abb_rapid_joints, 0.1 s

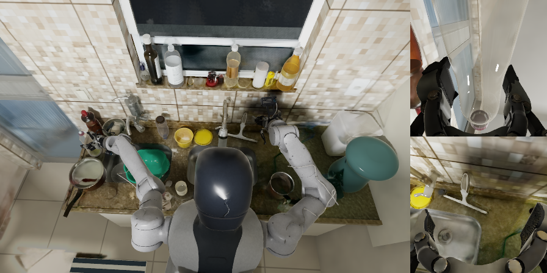R joints -17 -42 54 -110 -37 32 81, 557 -235 335, 81 13 -57, 16 -99 1, 121. L joints 37 -82 -135 -53 -62 -38 19, 492 733 129, 19 95 -25, -98 20 3, 64. Camera -142 26 1286, 51 3 -86, 4 -100 0
T_ROB_R: MoveAbsJ [-16.9,-42.3,53.6,-109.6,-37.0,31.6,81.1], vmax, fine, tool0;
T_ROB_R: g_MoveTo 120.6;
T_ROB_L: MoveAbsJ [37.0,-81.6,-134.8,-52.9,-62.1,-38.1,19.0], vmax, fine, tool0;
T_ROB_L: g_MoveTo 64.0;

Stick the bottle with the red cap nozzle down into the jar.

T_ROB_L: MoveAbsJ [35.6,-82.8,-134.6,-58.2,-56.7,-35.9,25.4], vmax, fine, tool0;
T_ROB_L: g_MoveTo 55.8;
